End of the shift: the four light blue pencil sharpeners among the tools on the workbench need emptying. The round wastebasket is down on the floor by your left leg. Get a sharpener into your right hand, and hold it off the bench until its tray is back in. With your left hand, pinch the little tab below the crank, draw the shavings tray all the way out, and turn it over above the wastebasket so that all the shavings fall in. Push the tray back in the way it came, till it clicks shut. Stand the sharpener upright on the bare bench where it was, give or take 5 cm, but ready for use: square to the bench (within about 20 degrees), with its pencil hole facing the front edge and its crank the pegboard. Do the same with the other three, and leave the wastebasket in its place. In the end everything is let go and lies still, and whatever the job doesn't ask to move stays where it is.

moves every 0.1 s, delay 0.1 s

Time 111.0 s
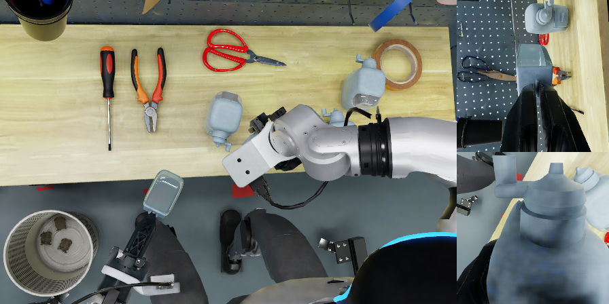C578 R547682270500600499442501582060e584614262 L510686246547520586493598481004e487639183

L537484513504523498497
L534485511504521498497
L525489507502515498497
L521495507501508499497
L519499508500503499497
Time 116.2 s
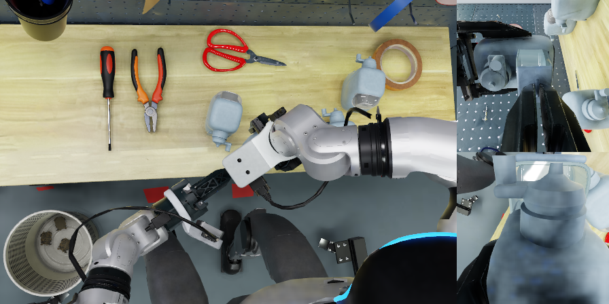C578 R547682270501600499442501582060e584614262 L539682262582504557498600497004e487653204

L505501505
L505501505
L505501505
L505500505499501499497
L505500506
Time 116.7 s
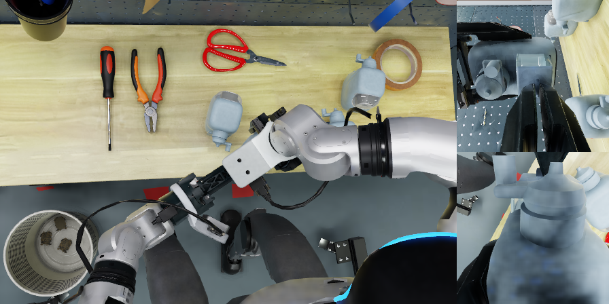C578 R548682270501600499442501582060e584614262 L541682263582504556497600497004e488654206

L505500505
L506500506500501499497
L506499506
L504500506
R499500499 L505499506500501499497
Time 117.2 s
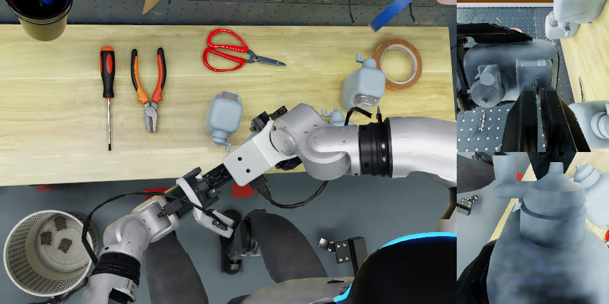C578 R548682271501600499443501582060e584614262 L543682265583503555498600497003e489655208

R498500498 L506498507
R497500497 L505498505
R497500497 L506497506
R497500497 L507497507
R497500497 L506497506
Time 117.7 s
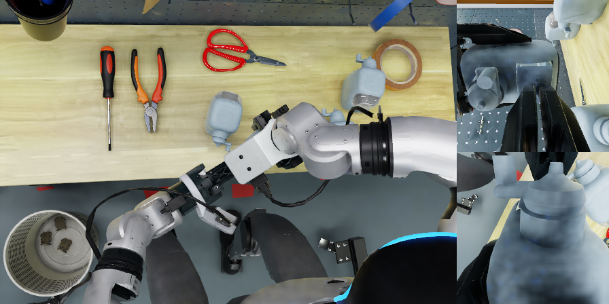C578 R549682272502600500445501583060e584614262 L545683266584504554497600497003e490656209

R496500496 L504497505
R495500496499497501490 L503496504
R494499496499497501490 L503496504
R494499496499497501490 L503496504
R494499496499497501490 L503496504
R494499496499497501490 L503496504
R494499496499497501490 L503496504
R494499496499497502490 L503496504
R494499496499497502490 L501496503501500498514
R494499496499497502490 L499496502501500498513
